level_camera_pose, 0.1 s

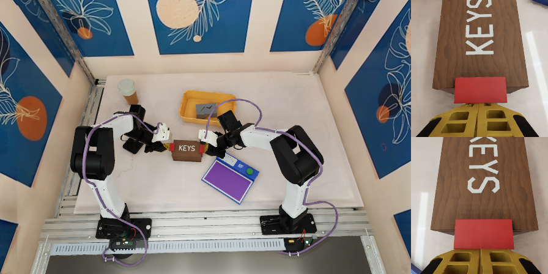R -12 912 470, -68 73 4, 8 2 100, 0. L -177 907 484, 70 71 -5, -6 -1 -100, 0. Camera 961, -2 86 51, 100 2 0
R497728367432573504508502600000 L456727371570571495494499400000

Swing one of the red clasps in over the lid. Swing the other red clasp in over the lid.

R496726369430571505508501600000 L456726372570571496493501400000
